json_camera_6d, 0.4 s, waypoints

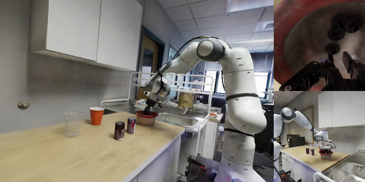R 49 214 1043, -44 89 8, -6 6 -100, 25. Camera 464, 9 -99 -6
{"arm": {"position": [0.049, 0.214, 1.043], "rotation": [0.897, 0.442, -0.021, -0.055, 0.063, -0.996], "gripper": 0.025}}

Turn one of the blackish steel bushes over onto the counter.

{"arm": {"position": [0.039, 0.234, 1.049], "rotation": [0.899, 0.438, -0.021, -0.056, 0.067, -0.996], "gripper": 0.026}}
